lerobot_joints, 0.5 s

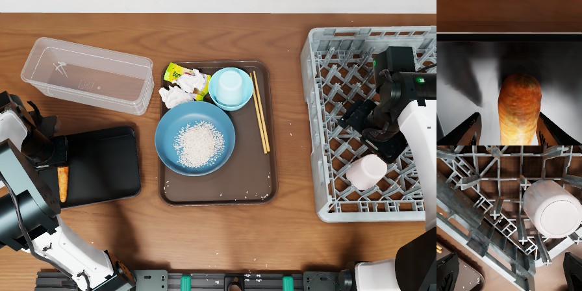R joints 0 92 82 -75 4 43, 298 -268 182, 6 -6 -100, -69 -72 0, 79. L joints 32 115 72 -50 1 22, 288 441 27, -2 -1 -100, 19 -98 0, 39. Camera 28 34 907, 33 1 -94, 1 -100 -1
{"right_j1.pos": -0.4, "right_j2.pos": 92.1, "right_j3.pos": 81.6, "right_j4.pos": -75.4, "right_j5.pos": 3.6, "right_j6.pos": 43.1, "right_grip.pos": 87, "left_j1.pos": 32.0, "left_j2.pos": 114.7, "left_j3.pos": 72.5, "left_j4.pos": -50.0, "left_j5.pos": 0.7, "left_j6.pos": 21.6, "left_grip.pos": 43}

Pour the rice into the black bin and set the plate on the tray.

{"right_j1.pos": -0.4, "right_j2.pos": 92.1, "right_j3.pos": 81.6, "right_j4.pos": -75.4, "right_j5.pos": 3.6, "right_j6.pos": 43.1, "right_grip.pos": 87, "left_j1.pos": 27.5, "left_j2.pos": 105.6, "left_j3.pos": 71.4, "left_j4.pos": -57.4, "left_j5.pos": 4.8, "left_j6.pos": 11.0, "left_grip.pos": 44}
